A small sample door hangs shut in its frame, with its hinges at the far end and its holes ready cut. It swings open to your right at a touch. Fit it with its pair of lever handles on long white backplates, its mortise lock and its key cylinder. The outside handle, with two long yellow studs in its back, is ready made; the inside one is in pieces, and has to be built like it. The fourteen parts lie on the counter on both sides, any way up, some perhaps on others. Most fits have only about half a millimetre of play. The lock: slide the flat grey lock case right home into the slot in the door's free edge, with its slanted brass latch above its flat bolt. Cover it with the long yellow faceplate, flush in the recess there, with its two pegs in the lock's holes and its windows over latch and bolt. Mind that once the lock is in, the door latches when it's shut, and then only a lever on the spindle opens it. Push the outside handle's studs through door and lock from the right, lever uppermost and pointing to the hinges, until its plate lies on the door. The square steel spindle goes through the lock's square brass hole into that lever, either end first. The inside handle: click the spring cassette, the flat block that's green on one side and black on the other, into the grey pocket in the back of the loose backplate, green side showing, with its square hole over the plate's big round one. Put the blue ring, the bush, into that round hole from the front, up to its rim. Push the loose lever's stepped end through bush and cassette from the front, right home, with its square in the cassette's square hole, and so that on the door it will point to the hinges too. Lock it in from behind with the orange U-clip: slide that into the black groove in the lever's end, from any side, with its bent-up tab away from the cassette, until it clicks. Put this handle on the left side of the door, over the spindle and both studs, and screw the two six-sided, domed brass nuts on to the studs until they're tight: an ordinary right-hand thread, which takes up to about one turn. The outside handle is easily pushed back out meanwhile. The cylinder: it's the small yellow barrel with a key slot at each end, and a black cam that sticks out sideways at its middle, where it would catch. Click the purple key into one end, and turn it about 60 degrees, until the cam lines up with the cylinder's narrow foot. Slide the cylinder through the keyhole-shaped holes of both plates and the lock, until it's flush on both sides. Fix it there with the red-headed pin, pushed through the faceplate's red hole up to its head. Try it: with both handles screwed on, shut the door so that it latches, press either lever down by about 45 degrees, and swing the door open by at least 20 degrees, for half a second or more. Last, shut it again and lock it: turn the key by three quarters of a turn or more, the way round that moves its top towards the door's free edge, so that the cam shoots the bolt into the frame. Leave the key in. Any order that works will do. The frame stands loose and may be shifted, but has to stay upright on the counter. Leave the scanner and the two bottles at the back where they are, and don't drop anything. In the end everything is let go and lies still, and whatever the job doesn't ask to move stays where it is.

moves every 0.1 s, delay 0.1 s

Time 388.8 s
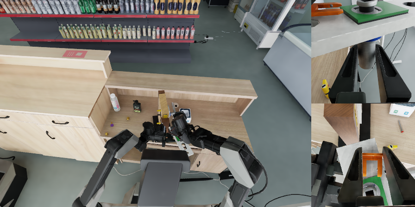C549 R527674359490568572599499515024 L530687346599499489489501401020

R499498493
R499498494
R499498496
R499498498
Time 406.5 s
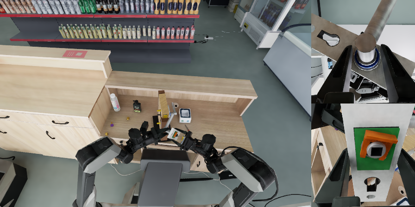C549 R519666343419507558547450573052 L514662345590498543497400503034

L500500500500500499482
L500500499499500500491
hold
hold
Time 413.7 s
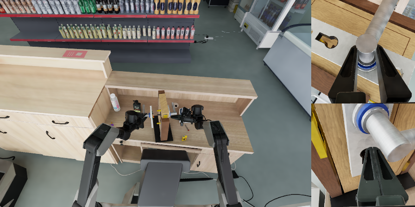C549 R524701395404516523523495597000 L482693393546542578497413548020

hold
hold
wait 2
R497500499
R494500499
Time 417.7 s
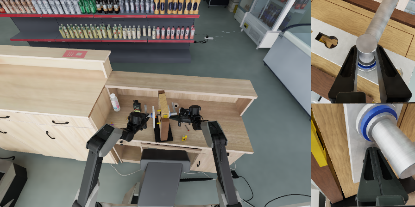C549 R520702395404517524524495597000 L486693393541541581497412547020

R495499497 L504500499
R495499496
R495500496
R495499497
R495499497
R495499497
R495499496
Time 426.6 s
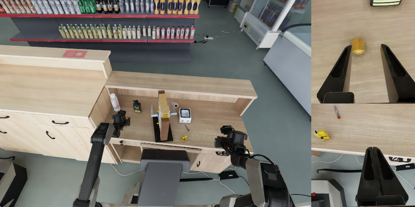C549 R589689350500564577600500500000 L439739420520549585598499478034

L494509501
L496507500
L496504499
L496504498
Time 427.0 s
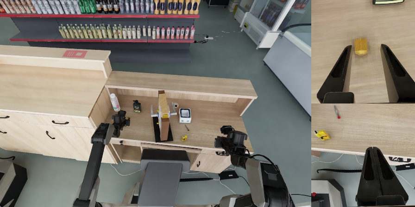C549 R589689350500564577600500500000 L439740420519549585597501477034

L496505498
L496505499
L496503499
L498502499
hold
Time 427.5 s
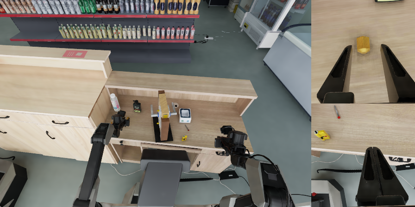C549 R589689350500564577600500500000 L438741420519550584597501478034

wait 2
L501499499500498500500
L501497498499496500500
L503497498
L503497499
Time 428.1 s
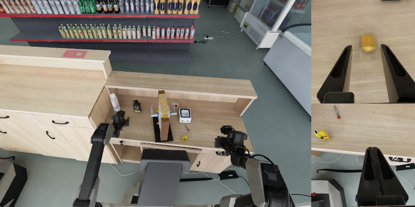C549 R589689350500564577600500500000 L436740420515551585598502482034

L503499499
L503500499
L502500500
L502500500
L502500500
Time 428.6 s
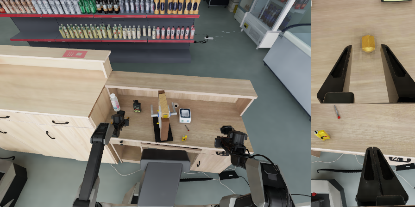C549 R589689350500564577600500500000 L436740420515551585598502482034

hold
hold
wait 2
L501507504
L503512507
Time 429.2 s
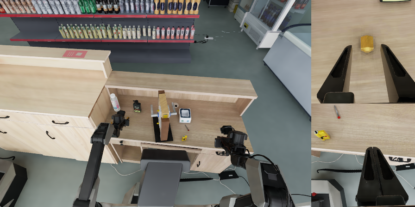C549 R589689350500564577600500500000 L437740420515551585598502482034

L503512505
L502510505
L501508506
L501506506
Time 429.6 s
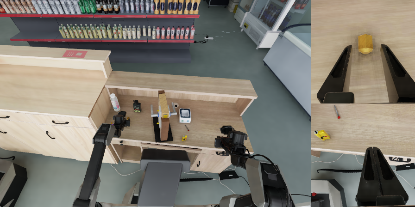C549 R589689350500564577600500500000 L438745422515551585598501482034

L501507504
L501507503
L501507503
L501507503
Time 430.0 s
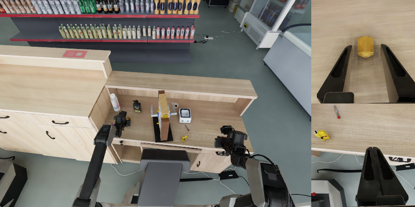C549 R589689350500564577600500500000 L438747424515551585598501482034

L501506503
L501502502
hold
L500500500500500501481
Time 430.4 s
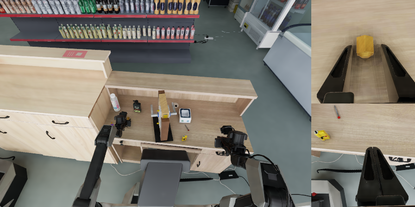C549 R589689350500564577600500500000 L438749424515551584598501482030

L500500500500500501481
L500500500500500500490
hold
hold
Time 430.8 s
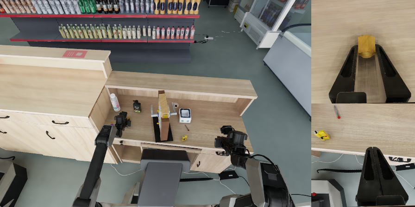C549 R589689350500564577600500500000 L438749424515552584598502482019

hold
L500499501500500500481
hold
hold
hold
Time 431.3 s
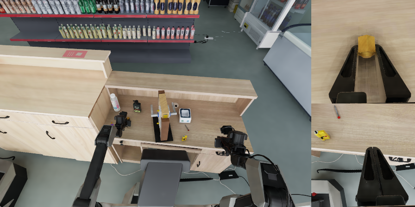C549 R589689350500564577600500500000 L438749424515552584598502482019

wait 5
R487499508501494504500 L500488499
R474499516501489508500 L500475499
R475501516500490507500 L500473501
R476502515499491507500 L505471496502504502490
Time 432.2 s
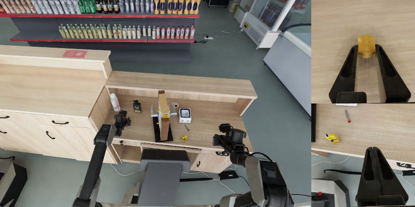C549 R583688354489562578599506510000 L438742425515551585598502482019

R474501516500490508500 L510470489502508503490
R474501517500490507500 L513470485501509503490
R473502517499489507500 L514468484502510503490
R471501517500488508500 L515469482503512504490
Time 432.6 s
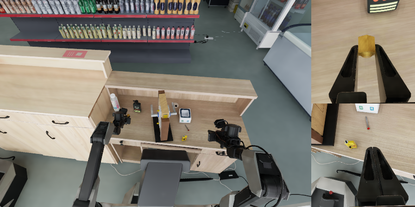C549 R574686361472558576596516523000 L443731419523550583595506470019

R474502516499490508500 L514473482502511504490
R474503516499490508500 L514473481502510504490
R472502517500489508500 L515472480502511504490
R473503515499490507500 L514474481501511504490
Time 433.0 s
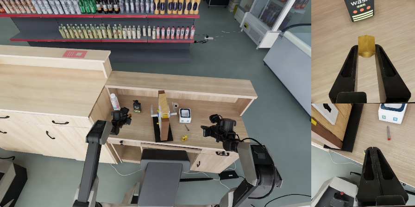C549 R563685368453553571588528538000 L449719411535549580588514454019

R473503515499490507500 L514473482501511504490
R472502516500489508500 L515473481502512504490
R473503516499490508500 L514473481502511503490
R473504516499490507500 L514473481502511503490
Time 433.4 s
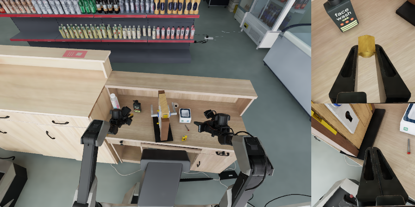C549 R555684374440547565580535548000 L454710405544549576579519442019

R472503516500489507500 L514472481502511504490
R473504515499489507500 L514473482502511504490
R473505515499489508500 L515472482503511504490
R471504516499489508500 L516471482503512504490
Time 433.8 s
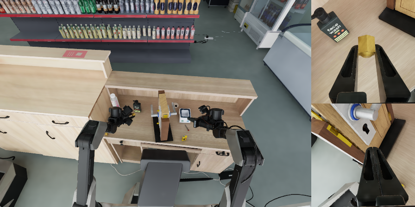C549 R544682381425538555567543561000 L460698397553549569566526430019

R474506515499490507500 L515473484502511503490
R471505516499489508500 L518476488504511503490
R468504518499487509500 L521476490505513503490
R474506514499490507500 L518483492504511502490
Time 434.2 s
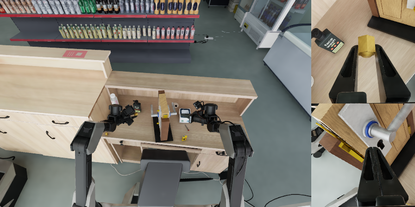C549 R535680388415528545553548570000 L467690392561549561553532421019

R474508514499491507500 L519487497504510502490
R469505516499488508500 L523491498505513502490
R473504514500490506500 L520493499504511501490
R486509506499495503500 L521494500504511502490
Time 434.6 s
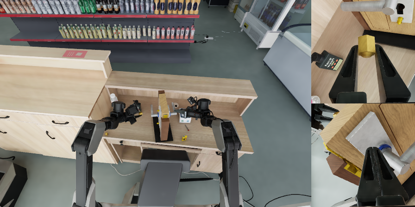C549 R526679394408519534539552576000 L474686390570547554540538416019

R495509500 L527492500506514502490
R498505499 L531490501507515501490
R498502499 L526492501506513501490
R498502499 L520494501505510501490
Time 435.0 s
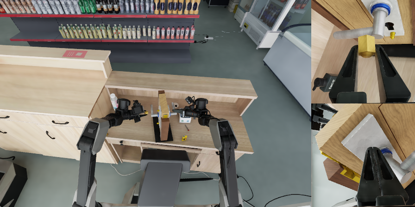C549 R525681394407519532537553576000 L486682390579544543521547414019

R498502499 L516495501504508501490
R498502499 L514496501503507501490
R499501500 L511496501502505501490
L508497500502503501490
